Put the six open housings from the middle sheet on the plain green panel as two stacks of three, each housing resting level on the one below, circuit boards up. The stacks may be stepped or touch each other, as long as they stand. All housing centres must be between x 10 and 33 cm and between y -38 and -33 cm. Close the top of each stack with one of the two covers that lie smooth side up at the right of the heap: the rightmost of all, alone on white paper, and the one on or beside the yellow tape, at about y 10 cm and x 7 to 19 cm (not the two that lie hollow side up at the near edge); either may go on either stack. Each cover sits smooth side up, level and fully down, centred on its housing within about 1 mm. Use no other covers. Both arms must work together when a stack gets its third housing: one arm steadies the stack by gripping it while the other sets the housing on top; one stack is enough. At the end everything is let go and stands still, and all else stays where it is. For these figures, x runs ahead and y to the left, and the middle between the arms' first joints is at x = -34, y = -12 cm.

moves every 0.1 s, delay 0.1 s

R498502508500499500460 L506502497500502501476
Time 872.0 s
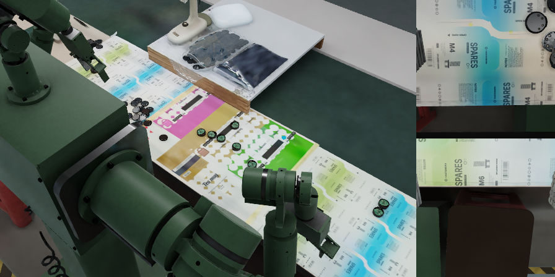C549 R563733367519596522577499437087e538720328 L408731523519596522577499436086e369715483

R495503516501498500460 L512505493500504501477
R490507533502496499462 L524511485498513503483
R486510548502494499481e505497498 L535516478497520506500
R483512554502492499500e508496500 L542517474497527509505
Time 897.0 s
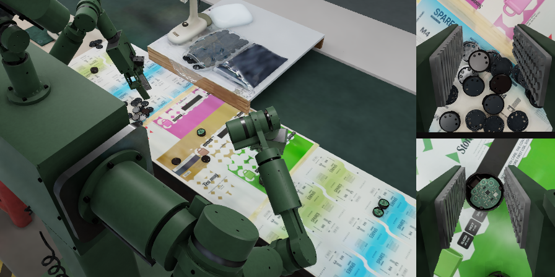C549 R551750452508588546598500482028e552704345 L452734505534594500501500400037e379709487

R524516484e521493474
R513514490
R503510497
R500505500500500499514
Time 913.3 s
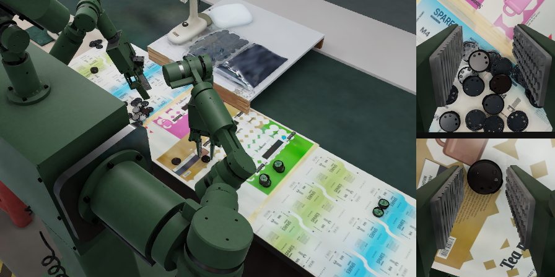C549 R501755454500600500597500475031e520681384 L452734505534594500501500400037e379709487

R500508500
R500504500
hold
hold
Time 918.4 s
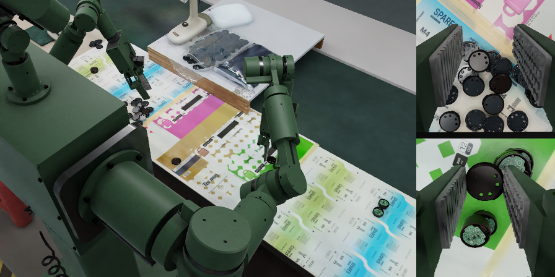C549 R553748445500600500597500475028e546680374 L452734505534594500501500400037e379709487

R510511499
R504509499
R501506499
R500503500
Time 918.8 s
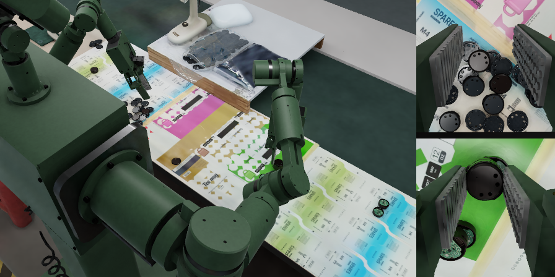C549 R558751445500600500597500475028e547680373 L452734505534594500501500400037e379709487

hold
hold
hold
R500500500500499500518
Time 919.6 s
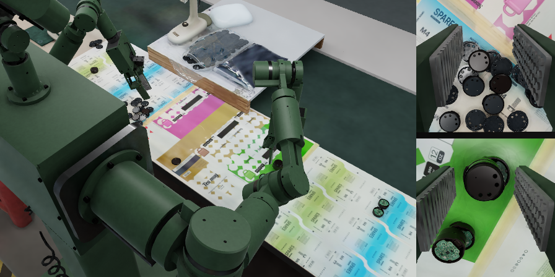C549 R558752445500600500597500475044e547680373 L452734505534594500501500400037e379709487

R498484500
R477486503
R455490505
R443496506
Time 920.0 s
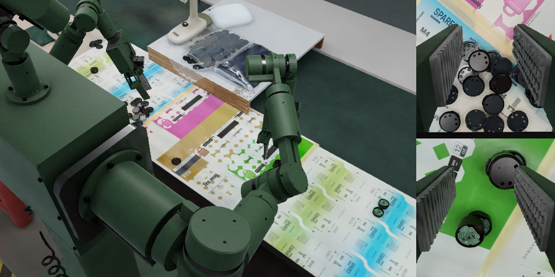C549 R550746446500600500597500475044e545680375 L452734505534594500501500400037e379709487

R438500507
R436501506
R436501506
R436500506
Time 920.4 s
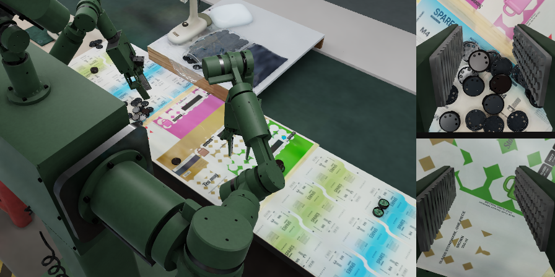C549 R523746448500600500597500475044e533683379 L452734505534594500501500400037e379709487

R436500506
R436501506e457500511
R436501506e454497510
R441504506
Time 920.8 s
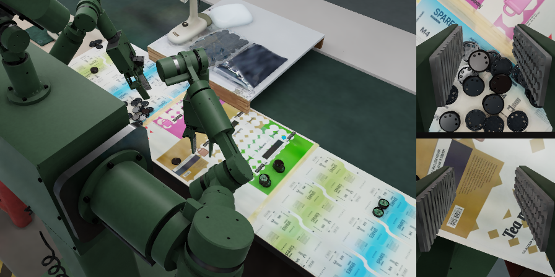C549 R495746451500600500597500475044e516683383 L452734505534594500501500400037e379709487

R447507505
R470512502
R492517500
R499510499
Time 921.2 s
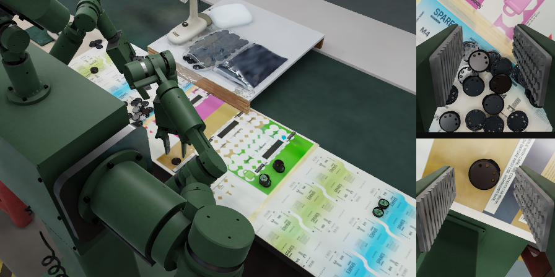C549 R478750452500600500597500475044e504681385 L452734505534594500501500400037e379709487

R500502499
hold
hold
R500505499500500499489
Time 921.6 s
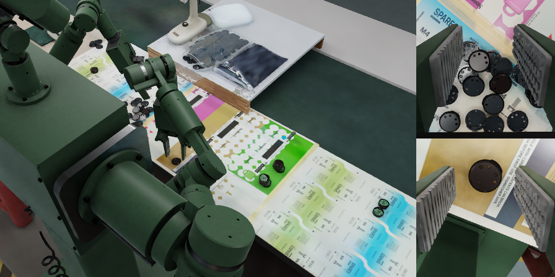C549 R478752452500600500597500475044e503683384 L452734505534594500501500400037e379709487

R500511498500500499489
R499513498500500500492
R500514499
R500509499
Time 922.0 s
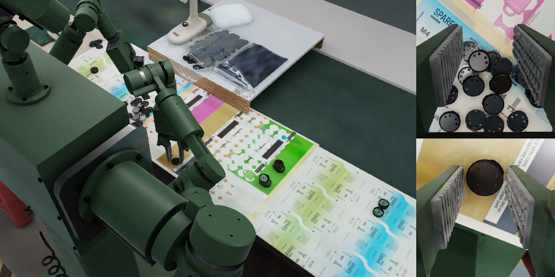C549 R478757452500600500597500475031e503684383 L452734505534594500501500400037e379709487

R500503499e507499501
Re507498501
hold
hold
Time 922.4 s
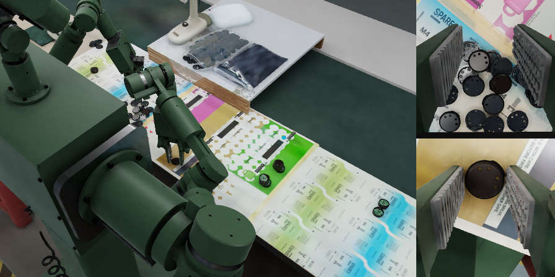C549 R478758451501600500597499476031e504684383 L452734505534594500501500400037e379709487

hold
R500501500500501500492
R500500500500501500492
R500500500500500500493
hold
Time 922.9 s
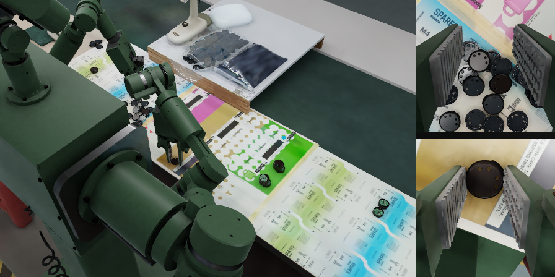C549 R477758451500600500597500475027e504684383 L452734505534594500501500400037e379709487

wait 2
R501493500500500500506
R501486500
R510477497
R520470493
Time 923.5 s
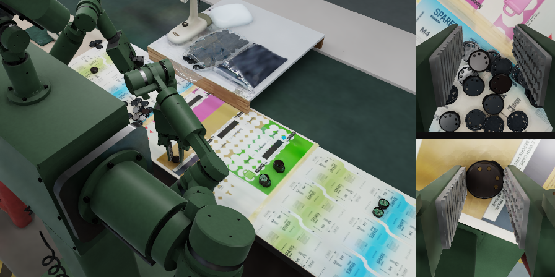C549 R479753451501600500597499476027e507684383 L452734505534594500501500400037e379709487

R538482488
R553496483
R558501480
R556501480
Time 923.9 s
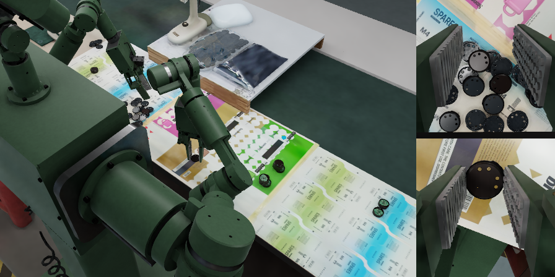C549 R497747445501600500597499476028e520687380 L452734505534594500501500400037e379709487

R556501480
R557500480
R551500482
R546500483e520508483
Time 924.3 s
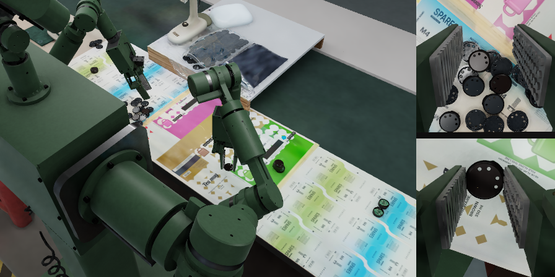C549 R521747436501600500597500476028e536692372 L452734505534594500501500400037e379709487

R532500488e511507488
R517500493
R508500497
hold
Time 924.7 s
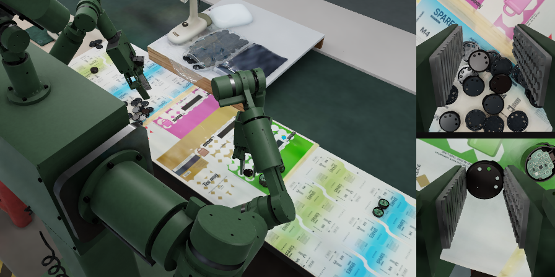C549 R533747432501600500597499475028e541694367 L452734505534594500501500400037e379709487

hold
hold
R507500500
R515501499
R523501498
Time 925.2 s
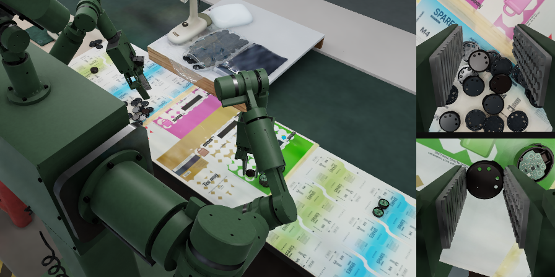C549 R536747432501600500597499475028e543694366 L452734505534594500501500400037e379709487

R528501498500501501500
R520506499
R510511500
R504508499
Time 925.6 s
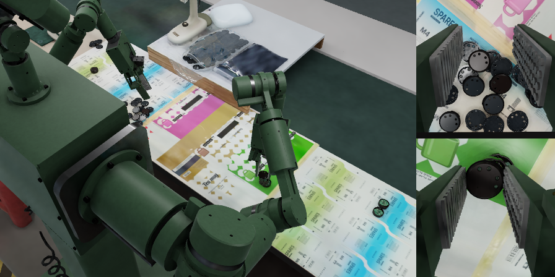C549 R545749432499600500597501475028e547693364 L452734505534594500501500400037e379709487

R501505499
R500503500
hold
hold
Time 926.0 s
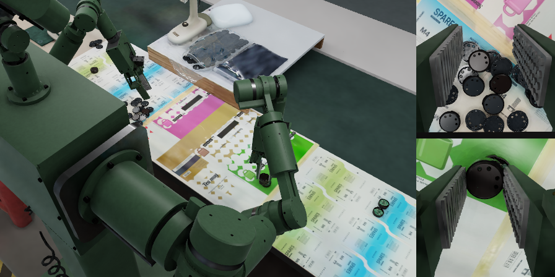C549 R545751431500600500597500475028e547694363 L452734505534594500501500400037e379709487

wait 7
R500501500
hold
hold
hold
hold
hold
R500501500
hold
hold
hold
hold
hold
R500501500500500500540
R500501500500500500540
R500500500500500500531
R500500500500500500512
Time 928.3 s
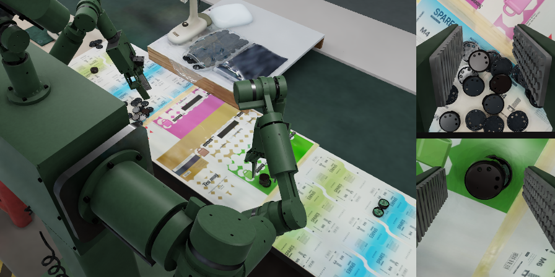C549 R545752431500600500597500475060e547694363 L452734505534594500501500400037e379709487

R500492500
R500484500
R506471508507506497500
R513460514513511494500
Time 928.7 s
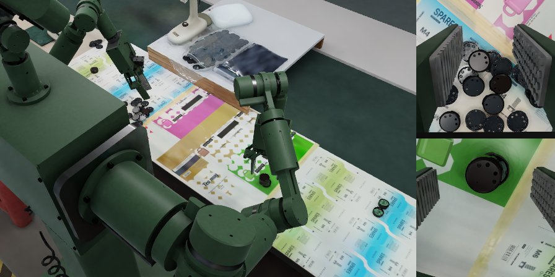C549 R546747432501600502596500473066e547693363 L452734505534594500501500400037e379709487

R516464516518515491500
R518470518523519490500
R513480512516513493500
R509487507508506496500
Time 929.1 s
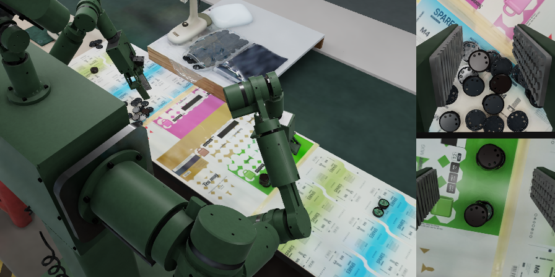C549 R553732439517595528587499451066e549696359 L452734505534594500501500400037e379709487

R505493504504503499500
hold
hold
hold
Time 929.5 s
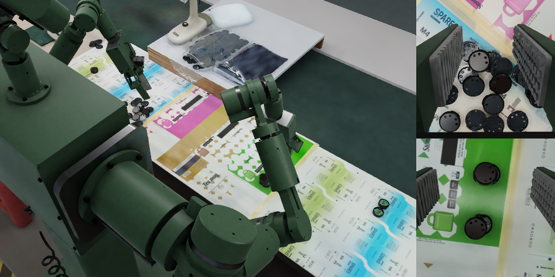C549 R555729440520593532585500448066e549697358 L452734505534594500501500400037e379709487

hold
hold
hold
hold
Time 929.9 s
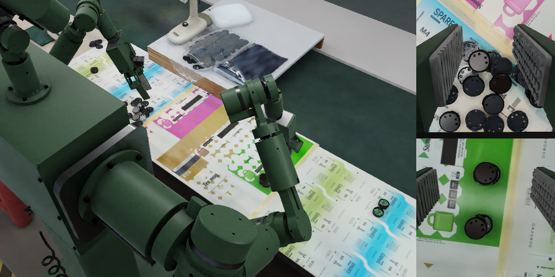C549 R555729440520593532585500447066e549697358 L452734505534594500501500400037e379709487

hold
hold
hold
hold
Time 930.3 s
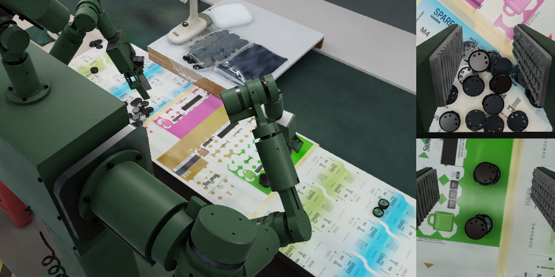C549 R555729440520593532585500447066e549697358 L452734505534594500501500400037e379709487

hold
hold
hold
hold
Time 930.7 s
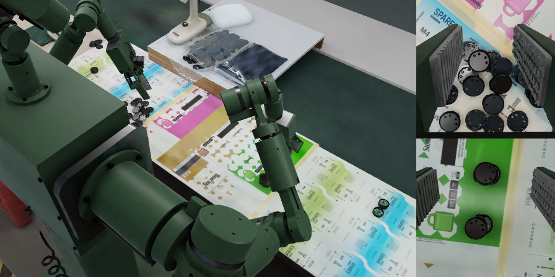C549 R555729440520593532585500447066e549697358 L452734505534594500501500400037e379709487

done
